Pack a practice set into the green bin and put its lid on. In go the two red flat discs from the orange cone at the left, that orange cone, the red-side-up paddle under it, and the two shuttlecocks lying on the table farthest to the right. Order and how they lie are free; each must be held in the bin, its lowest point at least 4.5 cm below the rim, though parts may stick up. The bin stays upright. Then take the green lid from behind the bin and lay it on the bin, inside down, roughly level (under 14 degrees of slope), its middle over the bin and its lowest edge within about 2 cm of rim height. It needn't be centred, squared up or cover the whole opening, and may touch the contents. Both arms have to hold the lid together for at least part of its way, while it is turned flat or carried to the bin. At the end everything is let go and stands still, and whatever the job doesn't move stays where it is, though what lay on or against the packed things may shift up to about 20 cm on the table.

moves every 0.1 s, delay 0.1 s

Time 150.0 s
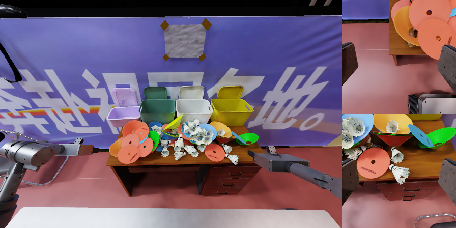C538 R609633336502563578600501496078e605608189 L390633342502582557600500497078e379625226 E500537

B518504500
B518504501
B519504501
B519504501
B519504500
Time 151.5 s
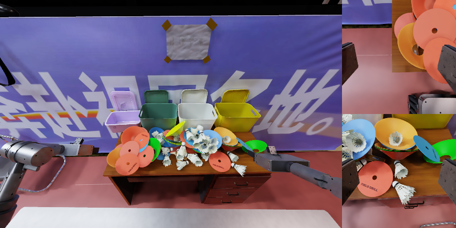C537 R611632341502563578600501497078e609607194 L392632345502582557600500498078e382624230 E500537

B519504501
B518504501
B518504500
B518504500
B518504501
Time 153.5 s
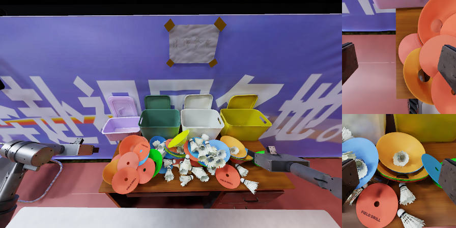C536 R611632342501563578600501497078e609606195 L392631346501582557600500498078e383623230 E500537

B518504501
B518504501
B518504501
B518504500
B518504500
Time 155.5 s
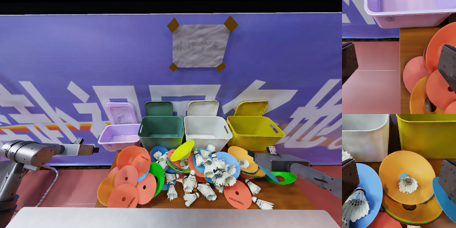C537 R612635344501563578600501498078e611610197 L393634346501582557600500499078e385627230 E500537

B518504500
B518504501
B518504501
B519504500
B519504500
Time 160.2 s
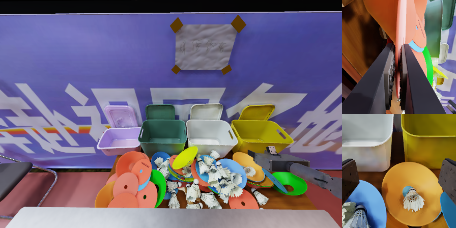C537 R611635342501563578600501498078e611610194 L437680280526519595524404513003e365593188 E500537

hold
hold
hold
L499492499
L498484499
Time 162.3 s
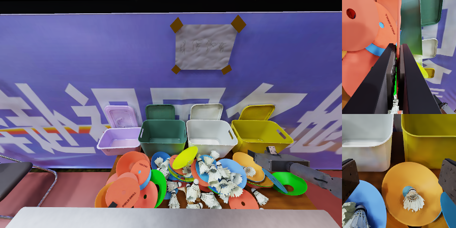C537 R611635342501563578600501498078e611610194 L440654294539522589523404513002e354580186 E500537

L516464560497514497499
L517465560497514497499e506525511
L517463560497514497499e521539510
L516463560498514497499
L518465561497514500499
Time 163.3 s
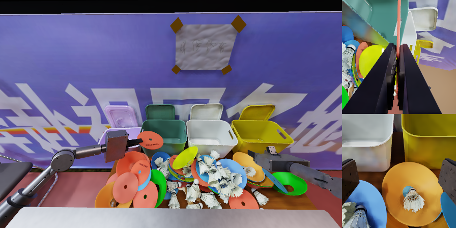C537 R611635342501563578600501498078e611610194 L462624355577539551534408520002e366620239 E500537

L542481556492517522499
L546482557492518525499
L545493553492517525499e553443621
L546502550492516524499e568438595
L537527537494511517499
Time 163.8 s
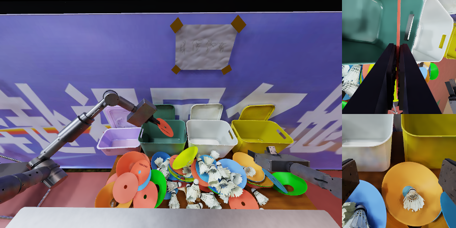C537 R611635342501563578600501498078e611610194 L484622384562577517575436517002e378606308 E500537

L523551522497506510499
L515565510498503505499
L510568504
L506564501
L505558501e515518485
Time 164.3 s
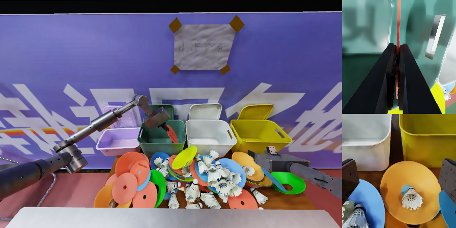C537 R611635342501563578600501498078e611610194 L495650393552585508584447512002e396600319 E500537

L504542500e513514488
L504529499
L503521500
L502518500
L499515499500500500540
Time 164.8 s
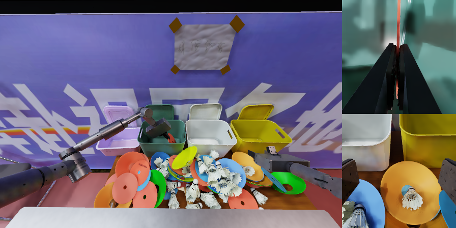C537 R611635342501563578600501498078e611610194 L496669393552585508584448513002e401605314 E500537

L495513498500500500540
L493514499500500500537
L491516499500499500515
L492515499
L493514499
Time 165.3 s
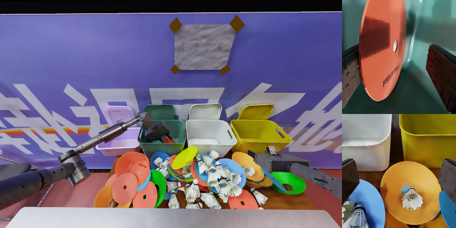C537 R611635342501563578600501498078e611610194 L493676393552585508584447513054e400606313 E500537

L496508499
L499502499
hold
hold
hold
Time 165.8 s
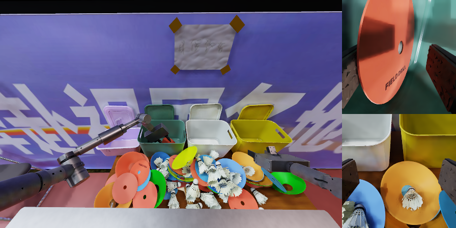C537 R611635342501563578600501498078e611610194 L492679393552585508584447513054e399607312 E500537

L493493500
L488485499
L484476499
L483469499
L488454499
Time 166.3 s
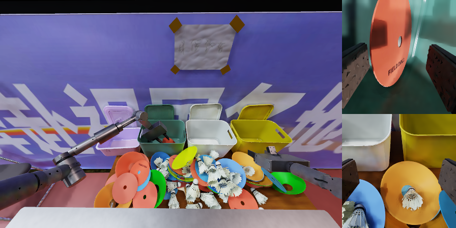C537 R611635342501563578600501498078e611610194 L488671392552585508584447513054e395607312 E500537

L494443499
L493436497
L491433495500499500500
L474447482500493500515e480505490
L459461470501488500515e470518473
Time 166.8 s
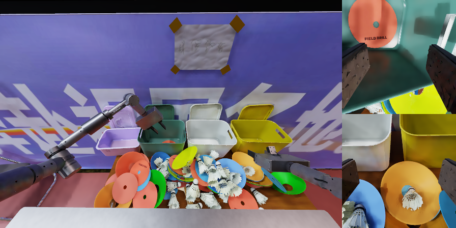C537 R611635342501563578600501498078e611610194 L483640389552585509583447515060e386604313 E500537

L448483462500485500500
L444498459500484500500
L442503457500484500500
L442504457499484500500
L442505457499483500500
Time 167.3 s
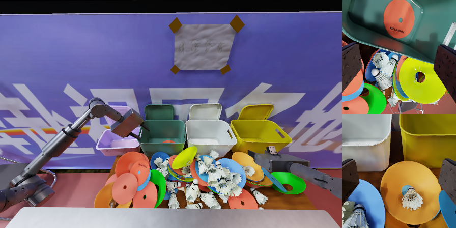C537 R611635342501563578600501498078e611610194 L456633369548584523576446538069e368614290 E500537

L442505457499483500500e477515430
L444506454500484501500e482512424
L447508452500485500500
L454516447500487500500
L459520443500488501500
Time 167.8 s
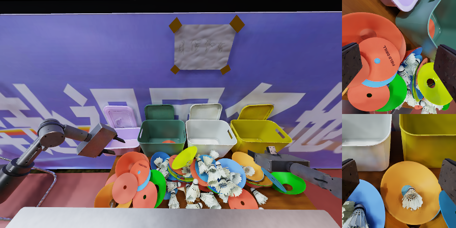C537 R611635342501563578600501498078e611610194 L427635346539584537562446557069e357618251 E500537

L471526438501491501500
L478530437502492501500e527464377
L485534434501494501500e541447378
L489535434502495501500
L491536433502496501500
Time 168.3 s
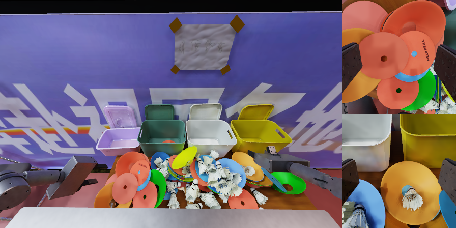C537 R611635342501563578600501498078e611610194 L415649316532582547555444562069e366600195 E500537

L490536433501496501500
L491533439501496501500
L492530444501497502500e521431473
L494522458500498501500
L496515471500498500500
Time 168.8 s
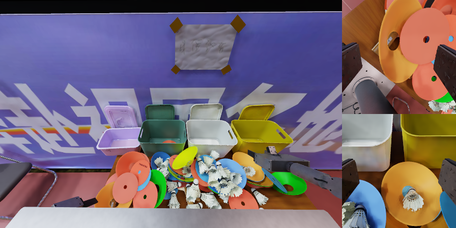C537 R611635342501563578600501498078e611610194 L411665286527581552553442562069e382561165 E500537

L498507487
L499501496
hold
hold
hold
L502506505500500499460
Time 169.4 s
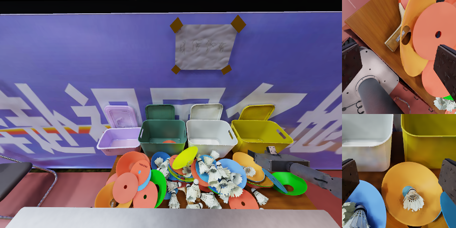C537 R611635342501563578600501498078e611610194 L410667281527580553553442562069e382556164 E500537

L505513509500500498460
L507517513500501497467
L508518514501501497484e487529511
L507516514501500498493
L506514511
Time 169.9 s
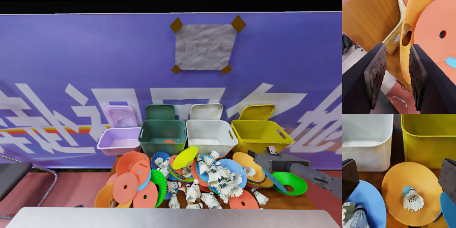C537 R611635342501563578600501498078e611610194 L413675285530579553550440562020e379566167 E500537

L506513510
L505512509
L503506506500500499481
L501501502500500499481
hold
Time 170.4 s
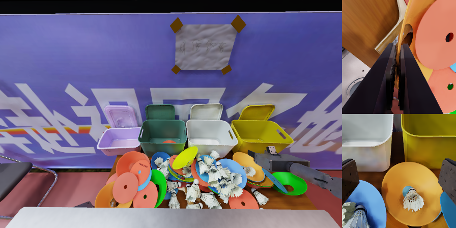C537 R611635342501563578600501498078e611610194 L416680289531579553550439562002e380574170 E500537

hold
hold
hold
L498498498504501497499
L497496496507501493499
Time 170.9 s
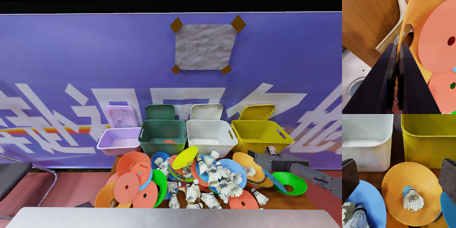C537 R611635342501563578600501498078e611610194 L416680289532578554549438561001e376573171 E500537

L494495492509501489499
L493495490512501487499
L494493491513501487499
L495489494513502487499
L500478503516502486499
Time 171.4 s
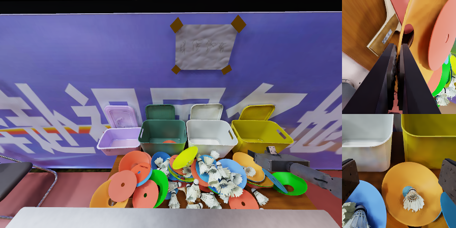C537 R611635342501563578600501498078e611610194 L413676286547556568533417545001e344563186 E500537

L505468510519502486499
L507464513520501486499
L508463514520500486499
L508464515519500486499
L508464515519501486499
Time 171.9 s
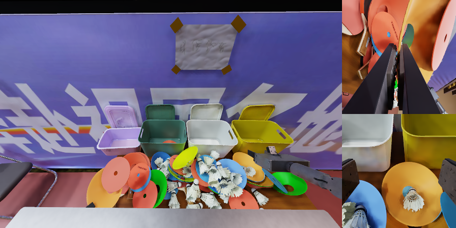C537 R611635342501563578600501498078e611610194 L415658292557516580510401513001e333569200 E500537

L506471512516501489499
L505478508512500492499
L503489504506500495499
L501497502
hold
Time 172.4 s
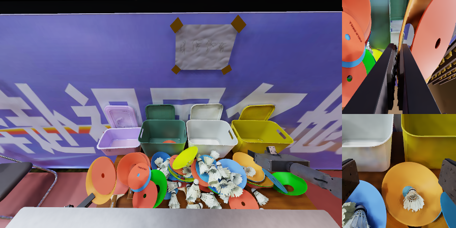C537 R611635342501563578600501498078e611610194 L417647296558490581495400492001e335578204 E500537

hold
hold
hold
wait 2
L505497508498501502499
L510494517497502503499
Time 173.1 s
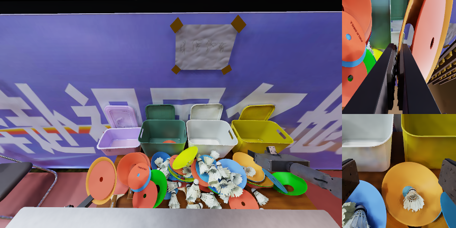C537 R611635342501563578600501498078e611610194 L418647297559491580495400493001e334578205 E500537

L519488532496503504499
L527484544494505506499
L532479553493506507499
L534479557492506508499
L535477559492506508499
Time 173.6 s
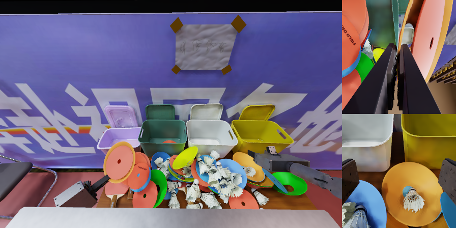C537 R611635342501563578600501498078e611610194 L431641317565507575505400504001e332579210 E500537

L536477559492506508499
L536477559492507508499
L536477560492508509499
L537480561492511512499
L538483561492514514499
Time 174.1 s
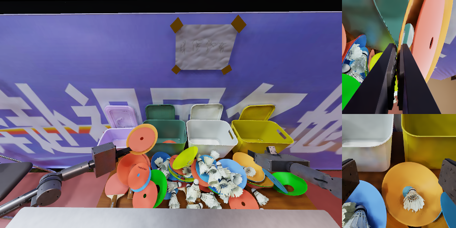C537 R611635342501563578600501498078e611610194 L449632348572531562524405520001e338597231 E500537

L537488561492517517499
L539490564492521521499
L536493562492524523499
L535495559492526524499
L533509553492522525499e576464600
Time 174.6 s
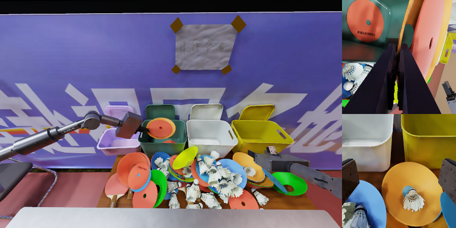C537 R611635342501563578600501498078e611610194 L467632379570567526564426519001e346593296 E500537

L536524543491519525499e593470579
L531546521494512521499
L522559506498504517499
L510562500499500511499
L506558499499500508499
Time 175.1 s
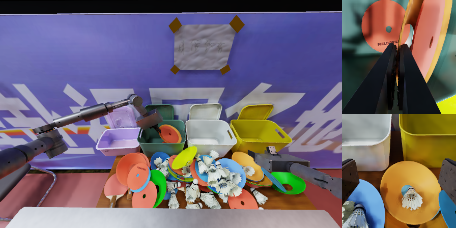C537 R611635342501563578600501498078e611610194 L481655393543590503590457509001e381583327 E500537

L503542498499501504499e522517495
L502530499500500502499e515515493
L502523499
L501520498
L500512499500500500535
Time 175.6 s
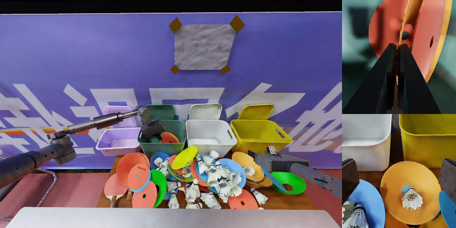C537 R611635342501563578600501498078e611610194 L481673394537593504592463510002e390589325 E500537

L500506499500500500535
L500502500500500500519
hold
hold
hold
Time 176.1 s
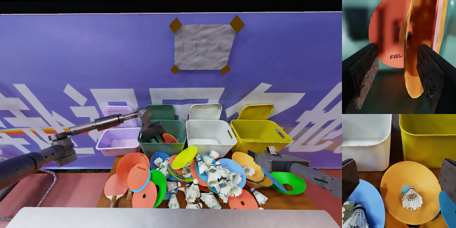C537 R611635342501563578600501498078e611610194 L481676393537593504592463510036e390590325 E500537

L499490499
L499481499
L498472499
L497466500
L496455499
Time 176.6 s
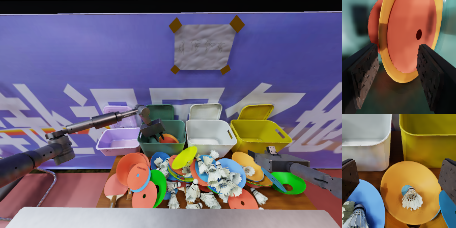C537 R611635342501563578600501498078e611610194 L481668392537593503592463510036e387588325 E500537

L494446498
L488440491501500500534
L482438483502500501534e474491498
L470460467505500502516e460505484
L462483452507499502500
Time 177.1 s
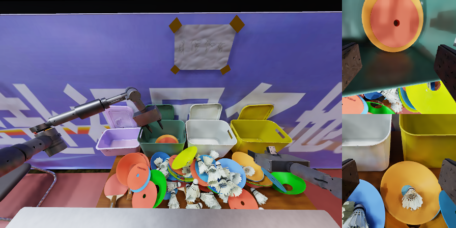C537 R611635342501563578600501498078e611610194 L475639386537593506593463508070e375582326 E500537

L455501445507499503500
L457507445507500503500
L456509444507499504500
L456509443507498504500e455512450
L458511443507499504500e459512445
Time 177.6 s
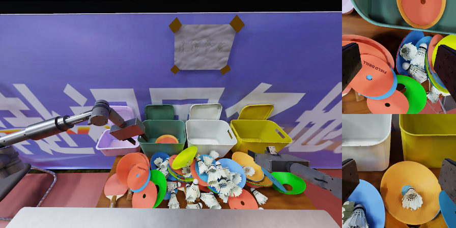C537 R611635342501563578600501498078e611610194 L454638358531593520594467505070e348586306 E500537

L459515442506499504500
L462522443506499506500
L465528443506499507500
L470534443505499508500
L473539444504499510500e492512449
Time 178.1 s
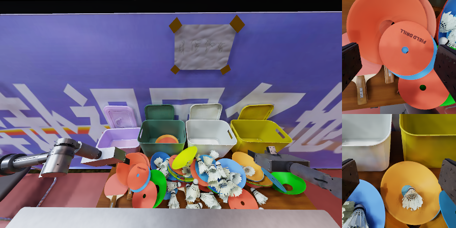C537 R611635342501563578600501498078e611610194 L435648329521592533597477503070e332589279 E500537

L477544445504499511500e499518451
L480546445503498510500
L482543450503499509500
L483539455503499509500
L488528467502499507500
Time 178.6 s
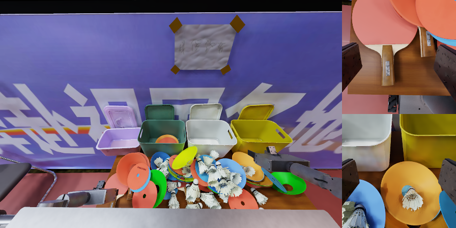C537 R611635342501563578600501498078e611610194 L423670303503591541600495504070e330594258 E500537

L493517480501500504500e505507480
L497508490e502503487
L499503495
hold
hold
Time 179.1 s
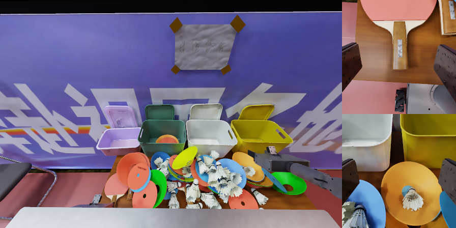C537 R611635342501563578600501498078e611610194 L420677294498591541600500505070e332596250 E500537

hold
L500509504499499500480
L500518507497498500480
L501528510495497500493
L501535513495497500500
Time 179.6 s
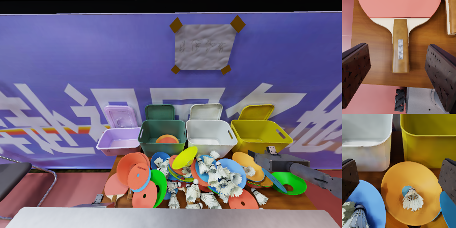C537 R611635342501563578600501498078e611610194 L420683296497592538600501506052e333598251 E500537

L501529510497498500490
L501521506498499500491
L501518503
L500517503e504504494
L500509501500500500460e502503493
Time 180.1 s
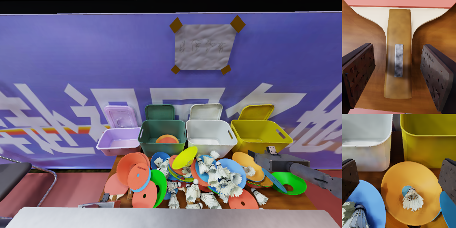C537 R611635342501563578600501498078e611610194 L420696300496594534600501509043e336602255 E500537

L500502500500500500460
L500500500500500500471
L500500500500500500472
L499500500500501500472
L501494501496500503490
L502487502493500506490
L504482503490499508490
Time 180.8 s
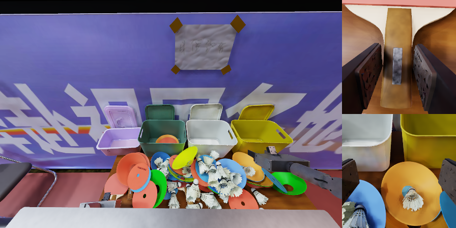C537 R611635342501563578600501498078e611610194 L420696300493595530600505508029e339604256 E500537

L504478504488500510490
L506477504487500510490
L506476505487499511490
L497481496491500507490
L487486487495500504490
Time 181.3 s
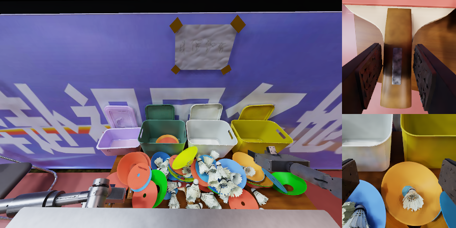C537 R612635342501563578600501498078e611610194 L421685301475597509597524505029e351612268 E500537

L478492480498500502490e485494481
L477496478e479490474
L479498480
L481498483
L490499491
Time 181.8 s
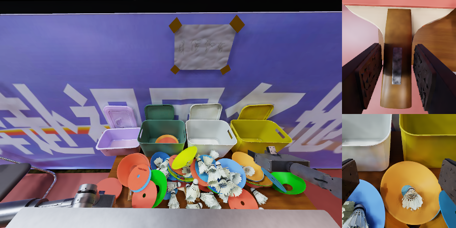C537 R611635342501563578600501498078e611610194 L412682290473596505596527504029e345609262 E500537

L497500497
hold
hold
hold
L497491505502501498490
L495482510504503496490
